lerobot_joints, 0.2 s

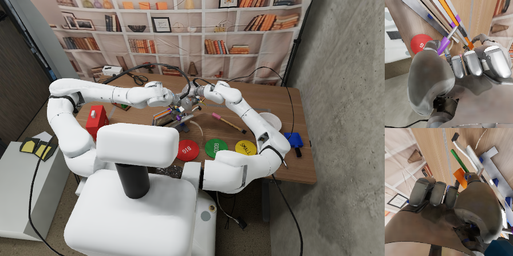R joints -10 -51 -49 -107 -38 21 35, 571 -33 209, 31 -5 -95, -70 -69 -19, 17, tips -60 -153 228, -58 -180 229, -31 -148 132, -10 -150 128, 9 -157 121. L joints -33 47 92 -141 29 21 -61, 423 3 256, 24 48 -84, 72 -67 -18, 14, tips -55 159 214, -56 184 217, -28 156 122, -8 158 118, 12 163 109. Camera -287 -155 1106, 61 7 -79, 11 -99 0
{"right_j1.pos": -10.0, "right_j2.pos": -50.6, "right_j3.pos": -49.0, "right_j4.pos": -107.4, "right_j5.pos": -38.2, "right_j6.pos": 21.4, "right_j7.pos": 35.2, "right_grip.pos": 18, "right_thumb_x.pos": -60.0, "right_thumb_y.pos": -153.2, "right_thumb_z.pos": 228.4, "right_index_x.pos": -58.0, "right_index_y.pos": -179.6, "right_index_z.pos": 229.3, "right_middle_x.pos": -30.9, "right_middle_y.pos": -147.9, "right_middle_z.pos": 132.3, "right_ring_x.pos": -9.9, "right_ring_y.pos": -149.7, "right_ring_z.pos": 128.4, "right_little_x.pos": 9.3, "right_little_y.pos": -156.7, "right_little_z.pos": 120.9, "left_j1.pos": -33.0, "left_j2.pos": 46.8, "left_j3.pos": 92.4, "left_j4.pos": -140.5, "left_j5.pos": 29.2, "left_j6.pos": 21.3, "left_j7.pos": -60.5, "left_grip.pos": 15, "left_thumb_x.pos": -54.6, "left_thumb_y.pos": 158.9, "left_thumb_z.pos": 214.4, "left_index_x.pos": -56.2, "left_index_y.pos": 184.5, "left_index_z.pos": 216.8, "left_middle_x.pos": -28.4, "left_middle_y.pos": 155.9, "left_middle_z.pos": 121.6, "left_ring_x.pos": -7.9, "left_ring_y.pos": 158.4, "left_ring_z.pos": 118.0, "left_little_x.pos": 12.2, "left_little_y.pos": 163.0, "left_little_z.pos": 108.7}

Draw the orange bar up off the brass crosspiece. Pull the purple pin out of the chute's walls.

{"right_j1.pos": -9.5, "right_j2.pos": -50.6, "right_j3.pos": -49.0, "right_j4.pos": -105.5, "right_j5.pos": -38.2, "right_j6.pos": 22.9, "right_j7.pos": 34.2, "right_grip.pos": 0, "right_thumb_x.pos": -59.8, "right_thumb_y.pos": -153.1, "right_thumb_z.pos": 228.4, "right_index_x.pos": -58.0, "right_index_y.pos": -179.5, "right_index_z.pos": 229.3, "right_middle_x.pos": -30.9, "right_middle_y.pos": -147.9, "right_middle_z.pos": 132.3, "right_ring_x.pos": -9.9, "right_ring_y.pos": -149.7, "right_ring_z.pos": 128.4, "right_little_x.pos": 9.3, "right_little_y.pos": -156.7, "right_little_z.pos": 120.9, "left_j1.pos": -35.1, "left_j2.pos": 48.7, "left_j3.pos": 91.0, "left_j4.pos": -136.6, "left_j5.pos": 26.5, "left_j6.pos": 17.9, "left_j7.pos": -61.0, "left_grip.pos": 0, "left_thumb_x.pos": -54.6, "left_thumb_y.pos": 158.4, "left_thumb_z.pos": 214.6, "left_index_x.pos": -56.0, "left_index_y.pos": 183.9, "left_index_z.pos": 216.7, "left_middle_x.pos": -28.4, "left_middle_y.pos": 155.9, "left_middle_z.pos": 121.6, "left_ring_x.pos": -7.9, "left_ring_y.pos": 158.4, "left_ring_z.pos": 118.0, "left_little_x.pos": 12.2, "left_little_y.pos": 163.0, "left_little_z.pos": 108.7}
